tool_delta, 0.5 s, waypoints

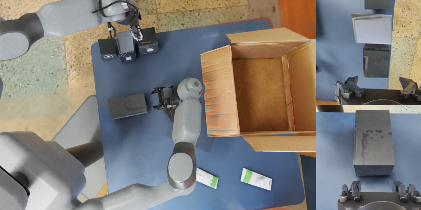R -16 1364 120, -49 87 -8, -17 -1 98, 61. L -59 1166 406, 26 97 4, -16 1 99, 89. Camera 1438, 1 100 7, 100 -1 0

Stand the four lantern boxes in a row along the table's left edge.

R514498547501500499499 L500500500500500500501
